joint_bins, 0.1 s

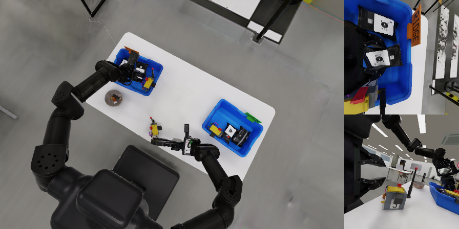R joints 120 -141 -77 -82 -99 29 57, 256 28 127, -38 92 -9, 26 1 -96, 40. L joints -55 41 -58 -58 86 47 24, 595 365 28, 45 5 -89, 12 -99 0, 63. Camera 292 -82 1152, 15 9 -98, 52 -85 0

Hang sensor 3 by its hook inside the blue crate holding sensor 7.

128 128 128 128 128 128 128 103 127 127 127 131 127 129 126 185
